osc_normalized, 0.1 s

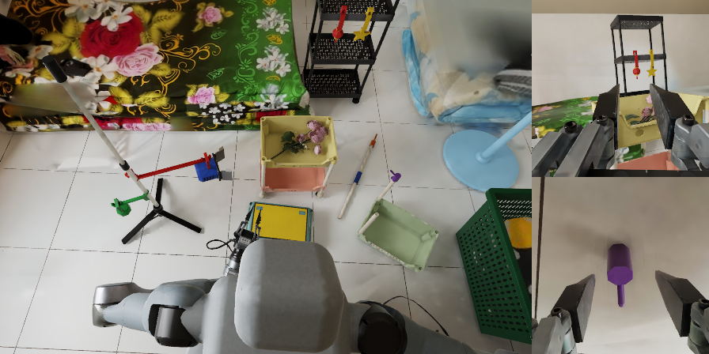R 36 -534 59, 30 14 -94, -41 91 0, 52. L 375 72 456, 91 -27 33, -25 -96 -8, 25. Camera -48 40 1535, 45 1 -89, 6 -100 2

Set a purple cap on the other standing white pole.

[0.005, 0.002, -0.019, -0.009, 0.008, -0.017, -0.02, 0.000, 0.000, 0.000, 0.000, 0.000, 0.000, 0.49]
